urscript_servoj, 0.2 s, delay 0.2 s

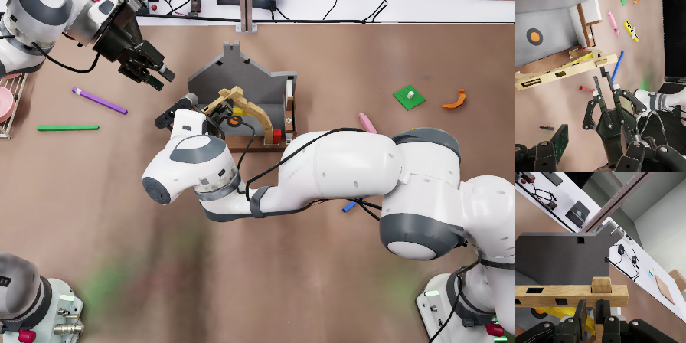R joints 73 41 -2 -80 -68 99 69, 445 67 260, 86 -34 -39, 5 -70 71, 21. L joints -13 0 -3 -118 -53 104 25, 453 200 351, -27 -73 -62, -22 -58 78, 60. Camera -188 0 1147, 45 -2 -89, -1 -100 1
servoj([1.2694, 0.7189, -0.0278, -1.3914, -1.1798, 1.7345, 1.1995]) # right
rq_move(193) # right
servoj([-0.2302, 0.0001, -0.0538, -2.0602, -0.9284, 1.8180, 0.4399]) # left
rq_move(81) # left

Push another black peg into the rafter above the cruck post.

servoj([1.2943, 0.7045, -0.0141, -1.3718, -1.1569, 1.6772, 1.1920]) # right
rq_move(195) # right
